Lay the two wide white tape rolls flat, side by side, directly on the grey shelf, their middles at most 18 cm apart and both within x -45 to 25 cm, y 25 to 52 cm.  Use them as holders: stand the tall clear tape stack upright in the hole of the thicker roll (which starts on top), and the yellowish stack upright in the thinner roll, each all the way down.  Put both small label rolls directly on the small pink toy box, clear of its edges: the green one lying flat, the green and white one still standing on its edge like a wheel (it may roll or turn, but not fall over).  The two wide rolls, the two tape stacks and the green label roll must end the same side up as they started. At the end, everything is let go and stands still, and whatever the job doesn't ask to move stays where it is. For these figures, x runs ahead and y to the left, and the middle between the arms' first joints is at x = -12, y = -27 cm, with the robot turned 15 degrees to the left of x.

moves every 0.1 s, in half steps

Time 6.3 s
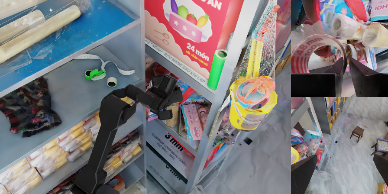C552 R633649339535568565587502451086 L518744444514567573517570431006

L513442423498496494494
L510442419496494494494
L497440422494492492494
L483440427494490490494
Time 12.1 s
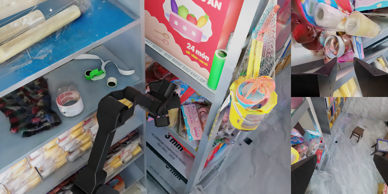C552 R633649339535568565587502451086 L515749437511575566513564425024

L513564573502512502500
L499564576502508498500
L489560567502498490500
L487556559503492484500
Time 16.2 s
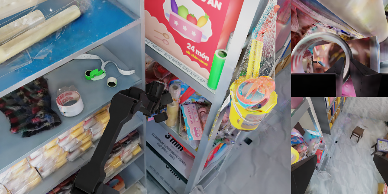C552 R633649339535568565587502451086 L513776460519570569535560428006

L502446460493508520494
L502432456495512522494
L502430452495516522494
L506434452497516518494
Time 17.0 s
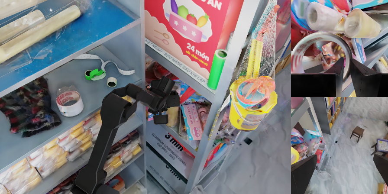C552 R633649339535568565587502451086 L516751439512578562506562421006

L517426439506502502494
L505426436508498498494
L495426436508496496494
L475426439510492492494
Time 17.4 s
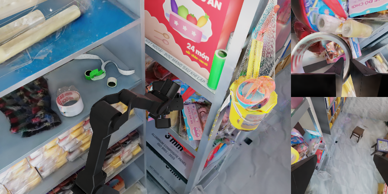C552 R633649339535568565587502451086 L516737426512575565508565424006

L465424441510488490494
L452426448510486490494
L444426456510484490494
L435432469512484489494
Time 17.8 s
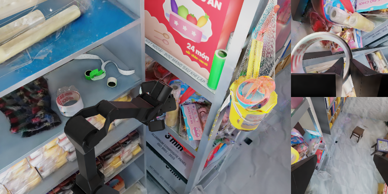C552 R633649339535568565587502451086 L505723417510570571520569430006

L427434477512482489494
L415434490513478487494
L406432496513476487494
L392432505515472487494
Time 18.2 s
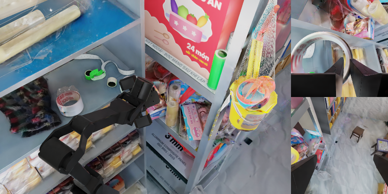C552 R633649339535568565587502451086 L488710415503563578535572440006

L384432509518468489494
L387442515518464489494
L391450519518464489494
L391466529516464491494
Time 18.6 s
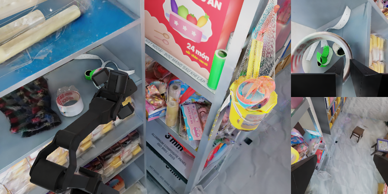C552 R633649339535568565587502451086 L466701419487554583553575459006

L390476537514464491494
L394490543508462492494
L398502545504462490494
L414514542495464486494
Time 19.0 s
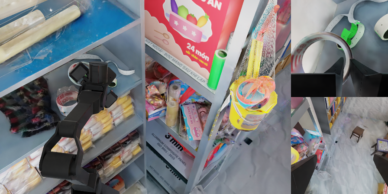C552 R633649339535568565587502451086 L445701427468553578566572477006

L428522537487466483494
L451522522483470481494
L462520510483472479494
L476514501487476483494
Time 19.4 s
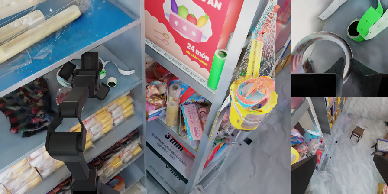C552 R633649339535568565587502451086 L436705431461565565577562484006

L484510497489480484494
L490506496491486488494
L492502496494490490494
L494502496496492494494
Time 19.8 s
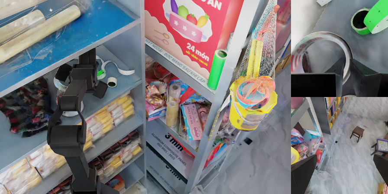C552 R633649339535568565587502451086 L433708429460574554584554489006

L496500498498494494494
L498498500500496496494
L498498500500496496494
hold
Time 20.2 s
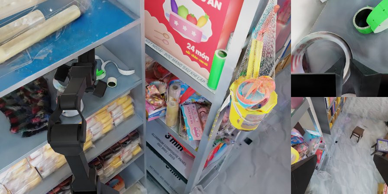C552 R633649339535568565587502451086 L432708429460575552585551491006

hold
hold
hold
L500500500500500500540
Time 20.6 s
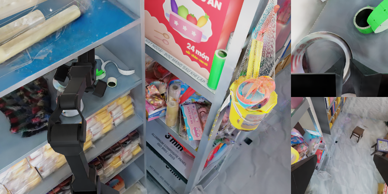C552 R633649339535568565587502451086 L432708429460576552586551491009

L500500500500500500540
L500500500500500500540
L500498500500500500519
hold
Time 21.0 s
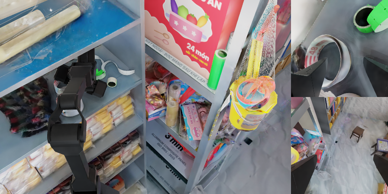C552 R633649339535568565587502451086 L432708429460576552586551491054

hold
hold
L506488496506502502500
L510476490512502503500
L515476487522504503495
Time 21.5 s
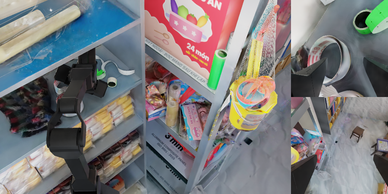C552 R633649339535568565587502451086 L433706428460573555585552493054

L517482487528506503495
L524488497536504498500
L530490505540502492500
L535484512541494478500
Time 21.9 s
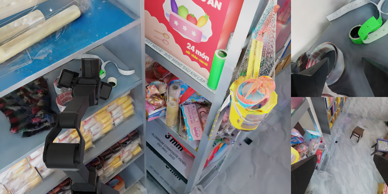C552 R633649339535568565587502451086 L439703428463557574587550505049

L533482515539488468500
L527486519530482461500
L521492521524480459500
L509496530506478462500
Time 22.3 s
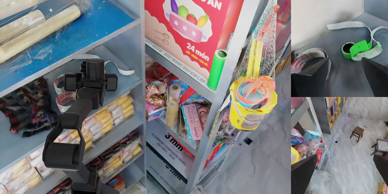C552 R633649339535568565587502451086 L444700433467551579594523524049

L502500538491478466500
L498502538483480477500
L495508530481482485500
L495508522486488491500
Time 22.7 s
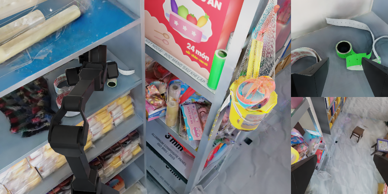C552 R633649339535568565587502451086 L444701439466563570593513534049

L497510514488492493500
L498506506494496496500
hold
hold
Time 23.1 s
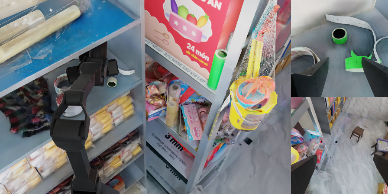C552 R633649339535568565587502451086 L444702441466568565592512537049

hold
hold
L491498514504500502500
L485498529506500504500
L476496545510500508500
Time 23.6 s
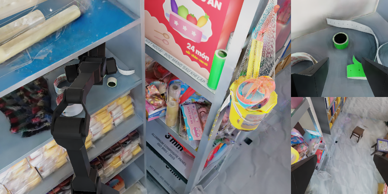C552 R633649339535568565587502451086 L442702444464565567592512537049

L472496553510500508500
L467506560502500510500
L465512562494502510500
L470528545486498505500
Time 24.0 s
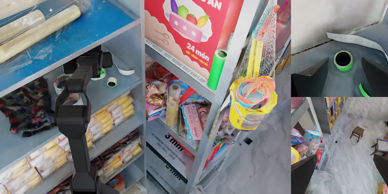C552 R633649339534568565587502451086 L435704456461563567591518537049

L477536527482494501500
L487536513484494497500
L490530506490496496500
L492522504
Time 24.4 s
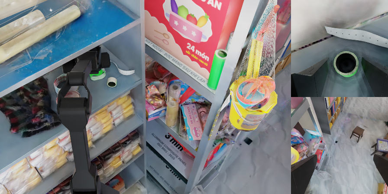C552 R633649339534568565587502451086 L433710458460569560591520538049

L496516502498502498500
L496508502500502500495
L500504500500502500495
L500500500500500500490
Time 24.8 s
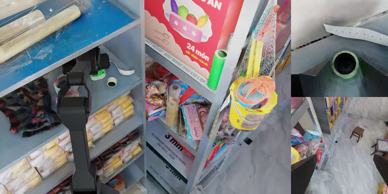C552 R633649339534568565587502451086 L432712459461570560591519537042

L500500498498500500490
L500498500500500500490
L500500500500500500490
L500500500500500500490
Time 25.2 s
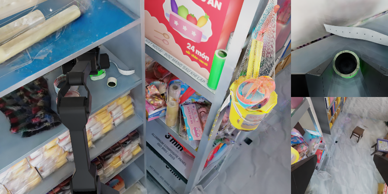C552 R633649339534568565587502451086 L432712459461570560591519537036

L500500500500500500490
L500500500500500500495
L500500500500500500495
L500500500500500500495
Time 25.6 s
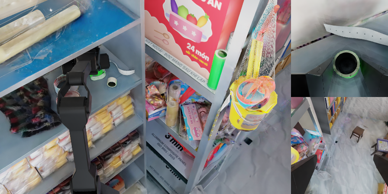C552 R633649339534568565587502451086 L432712459461570560591519537035

L500500500500500500505
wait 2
L506486504506502502500
L512472505510506506500
L524458505516510509500
L532448505523514513500
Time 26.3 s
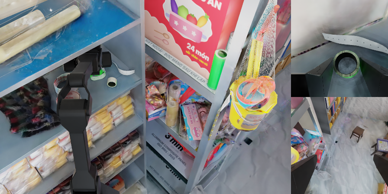C552 R633649339534568565587502451086 L435706460461563567592520534036

L550450492527522517500
L563454481527528521500
L579464468521534525500
L584472460515534527500
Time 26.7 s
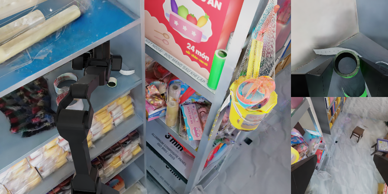C552 R633649339534568565587502451086 L447698457468547582594527521036

L588486454505534526500
L590494452499534524500
L594506446491536524500
L600514444485536527500
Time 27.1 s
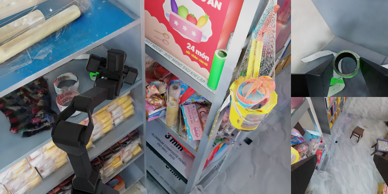C552 R633649339534568565587502451086 L465697447482541589590543498036

L602528443481538529500
L600536444481538529500
L596548450481538531500
L594552456481538531500
